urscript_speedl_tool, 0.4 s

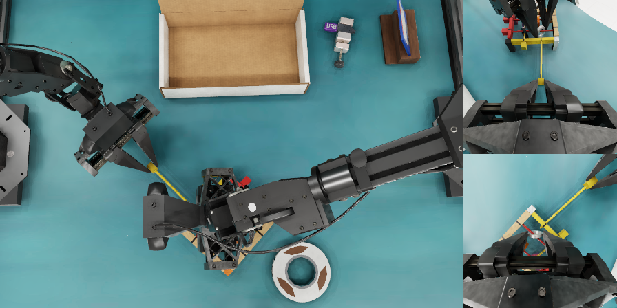R -40 723 39, -27 96 -2, -4 0 100, 31. L -149 727 138, 56 65 -52, -69 1 -72, 11. Camera 766, 0 98 21, 100 0 0

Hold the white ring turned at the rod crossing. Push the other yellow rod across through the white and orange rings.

speedl(in_tool([0.000, 0.000, 0.000, 0.00, 0.00, 0.00]), a=5) # right
rq_move(255) # right
speedl(in_tool([0.017, 0.001, 0.023, 0.00, 0.00, 0.00]), a=5) # left
rq_move(255) # left
